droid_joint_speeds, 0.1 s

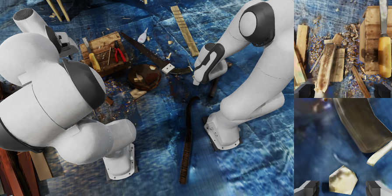R joints 0 17 -1 -163 -13 179 -1, 342 -292 29, 0 0 -100, 86 -51 0, 58. L joints 10 -9 10 -136 1 131 53, 460 468 297, 6 1 -100, 18 -98 0, 75. Camera -132 171 970, 39 -9 -92, -25 -97 0

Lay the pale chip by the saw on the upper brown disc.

[0.05, 0.10, -0.04, 0.03, 0.00, 0.07, 0.01, 0.24, 0.00, 0.00, 0.00, 0.00, 0.00, 0.00, 0.00, 0.00]
